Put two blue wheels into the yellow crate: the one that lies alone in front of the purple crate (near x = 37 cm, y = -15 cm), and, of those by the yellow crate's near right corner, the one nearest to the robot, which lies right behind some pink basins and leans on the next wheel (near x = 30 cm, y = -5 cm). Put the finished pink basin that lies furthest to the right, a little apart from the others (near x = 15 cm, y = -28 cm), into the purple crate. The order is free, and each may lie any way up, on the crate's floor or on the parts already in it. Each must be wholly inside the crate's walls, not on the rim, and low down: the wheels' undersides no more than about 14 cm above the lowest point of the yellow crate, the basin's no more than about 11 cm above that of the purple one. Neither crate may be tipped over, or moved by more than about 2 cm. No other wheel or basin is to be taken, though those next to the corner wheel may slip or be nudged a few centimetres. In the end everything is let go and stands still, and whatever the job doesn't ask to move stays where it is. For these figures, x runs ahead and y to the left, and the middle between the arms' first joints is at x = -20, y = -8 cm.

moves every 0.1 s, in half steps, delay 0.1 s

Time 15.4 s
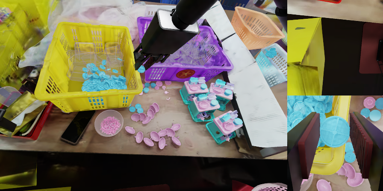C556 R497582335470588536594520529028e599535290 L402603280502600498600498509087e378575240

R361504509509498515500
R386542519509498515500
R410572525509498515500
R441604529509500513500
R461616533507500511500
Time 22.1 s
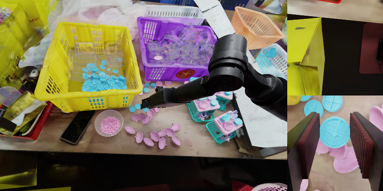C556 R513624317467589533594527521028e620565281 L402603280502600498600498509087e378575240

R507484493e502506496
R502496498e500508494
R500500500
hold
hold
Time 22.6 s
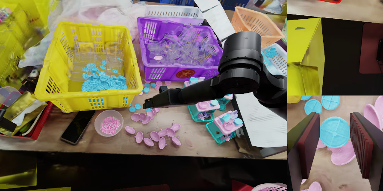C556 R515623317468588534594526521028e622565281 L402603280502600498600498509087e378575240

R506484495
R511468491500500502500
R518434481500498504500
R526406474500496506500
R522384472500496506500
R520378476500496506500
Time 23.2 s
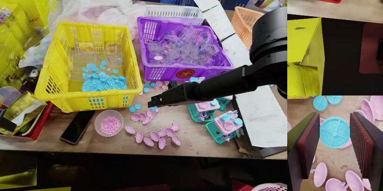C556 R520605311465588532593529522028e623560284 L402603280502600498600498509087e378575240

R489388493499494508500
R463410515499496508500
R425434540499496508500
R397452556499496508500
R385464563497496508500
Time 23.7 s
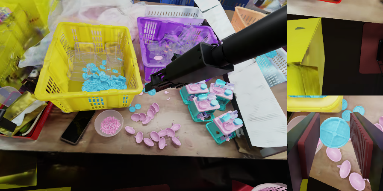C556 R508584317457585530590536526028e613550289 L402603280502600498600498509087e378575240

R382470565498496506500
R382488565497498508500
R383502563499496508500
R404542550497496508500
R425580540496498506500
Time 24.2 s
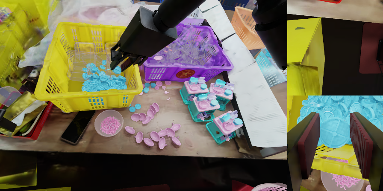C556 R478583333450582527585542531028e595543286 L402603280502600498600498509087e378575240

R442602527498498506500
R456614519498498506500
R467594511
R473574510
R475548510
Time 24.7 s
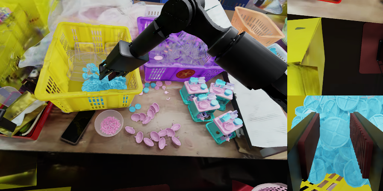C556 R467608339447581525584545532028e587547280 L402603280502600498600498509087e378575240

R477534508
R486518505498500502517
R496506500498500502517
R500500500500500500513
hold
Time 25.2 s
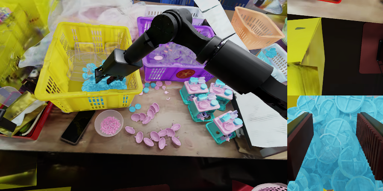C556 R464612340447581524583546531042e583547278 L402603280502600498600498509087e378575240

hold
hold
R508484497
R517468491
R525434490
R525404488
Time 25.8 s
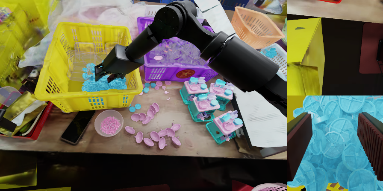C556 R467605338447581524584546531044e586545280 L402603280502600498600498509087e378575240

R525392492
R523386494
R516410495
R510442497
R504470498
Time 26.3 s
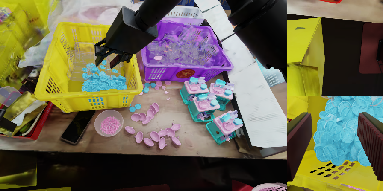C556 R472583336447581524583546531044e589540285 L402603280502600498600498509087e378575240

R502492500
hold
hold
hold
hold
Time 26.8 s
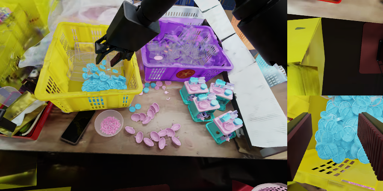C556 R472582336447581524583545531044e589539285 L402603280502600498600498509087e378575240

hold
hold
hold
hold
hold
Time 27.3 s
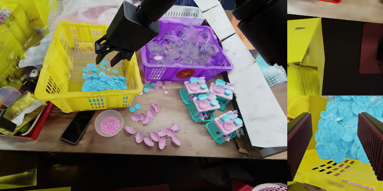C556 R472582336447581524583545531044e589539285 L402603280502600498600498509087e378575240

hold
hold
hold
hold
hold
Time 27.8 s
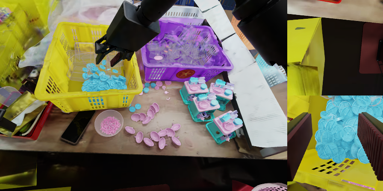C556 R472582336447581524583545531044e589539285 L402603280502600498600498509087e378575240

done
